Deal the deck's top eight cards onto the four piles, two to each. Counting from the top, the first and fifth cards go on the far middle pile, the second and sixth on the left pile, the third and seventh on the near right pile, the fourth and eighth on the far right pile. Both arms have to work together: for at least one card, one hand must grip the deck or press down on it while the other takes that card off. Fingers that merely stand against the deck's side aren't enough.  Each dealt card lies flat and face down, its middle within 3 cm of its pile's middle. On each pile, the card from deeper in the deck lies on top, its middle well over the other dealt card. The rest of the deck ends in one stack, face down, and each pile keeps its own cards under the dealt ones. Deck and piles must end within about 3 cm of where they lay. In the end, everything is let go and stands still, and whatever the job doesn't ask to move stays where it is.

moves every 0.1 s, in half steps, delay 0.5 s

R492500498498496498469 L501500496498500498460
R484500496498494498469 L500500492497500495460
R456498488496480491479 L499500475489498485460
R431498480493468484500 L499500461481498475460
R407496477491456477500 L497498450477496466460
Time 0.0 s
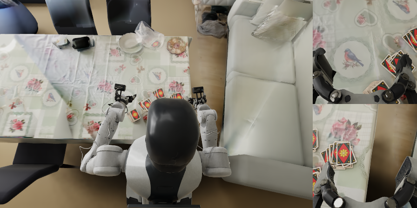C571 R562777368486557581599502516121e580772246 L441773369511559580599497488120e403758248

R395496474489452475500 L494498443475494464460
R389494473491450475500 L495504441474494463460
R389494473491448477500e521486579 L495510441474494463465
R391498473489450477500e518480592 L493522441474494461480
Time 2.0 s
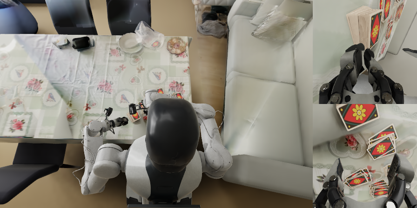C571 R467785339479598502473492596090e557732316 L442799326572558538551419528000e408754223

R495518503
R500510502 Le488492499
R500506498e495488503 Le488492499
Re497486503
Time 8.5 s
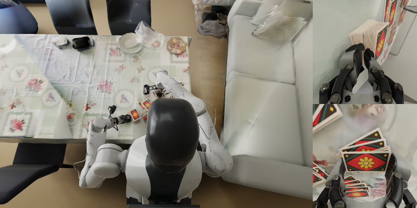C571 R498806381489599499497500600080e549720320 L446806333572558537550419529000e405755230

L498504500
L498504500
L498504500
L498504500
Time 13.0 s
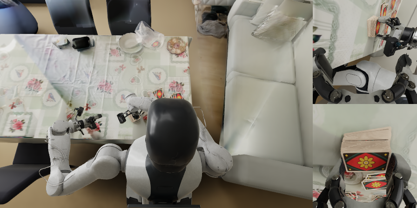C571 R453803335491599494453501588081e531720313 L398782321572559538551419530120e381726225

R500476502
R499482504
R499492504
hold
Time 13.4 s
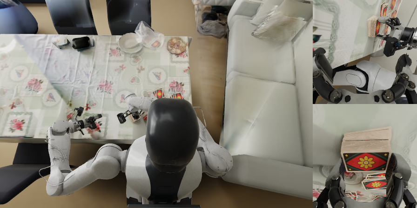C571 R453803335491599494452501588081e531720313 L398782321572559538551419530120e381726225

hold
hold
R505494507500502500507
R509490512
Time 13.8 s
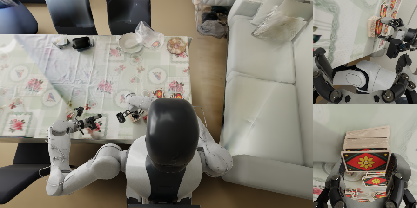C571 R453800335491599494452501588081e531719314 L398782321572559538551419530120e381726225

R529490533500510500500
R546492551500516500500
R564504572500520500500
R567512577500522500500
R562522572500520500500
R554528561500516500500
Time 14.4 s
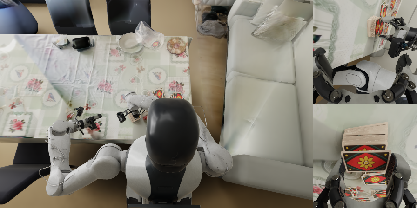C571 R455798337491599494455501589081e534718315 L398782321572559538551419530120e381726225

R538532539500512500500
R527534527500508498500
R512526511
R506518501
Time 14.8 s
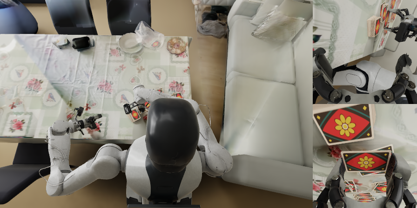C571 R466800350490599496466501594081e540718317 L398782321572559538551419530120e381726225

R500510498500500500514
R500506498500500500507
hold
hold
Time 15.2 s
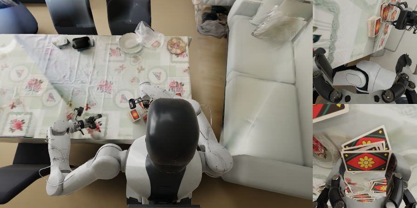C571 R473806358490599497473501596081e542721318 L398782321572559538551419530120e381726225

hold
hold
hold
hold
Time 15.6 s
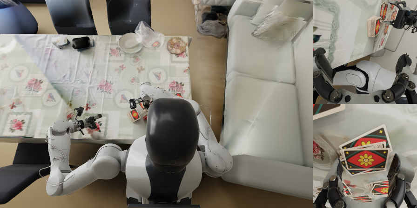C571 R473807358490599497473501596089e541721317 L398782321572559538551419530120e381726225

hold
R500482500
R500462500
R488452491500496500500
R478456481500494500500
R457470455500488502500
R440480439502482502500
R433492427500478502500
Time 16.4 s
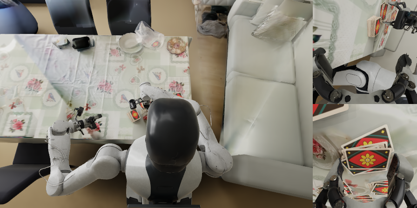C571 R473805357491599496473501596088e542721318 L398782321572559538551419530120e381726225

R434500428500478500500
R448508439500482500500
R456510449500486500500
R474510469500492500500
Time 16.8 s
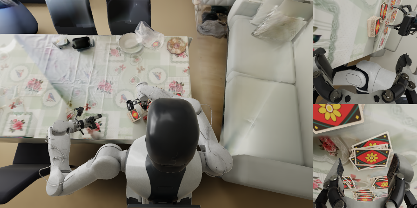C571 R467799352491599496468501595088e541718318 L398782321572559538551419530120e381726225

R484508482
R497506495
R498504498
hold
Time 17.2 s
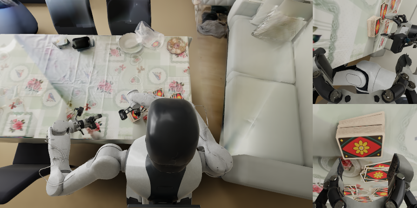C571 R455799338491599495455501589088e534718315 L398782321572559538551419530120e381726225

hold
hold
hold
R500510500
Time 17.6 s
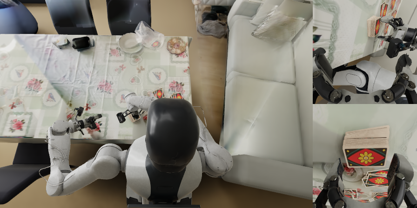C571 R453800335491599494453501588088e531719314 L398782321572559538551419530120e381726225

R500520500
R500518500
R500510500
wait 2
R500500498500498500495
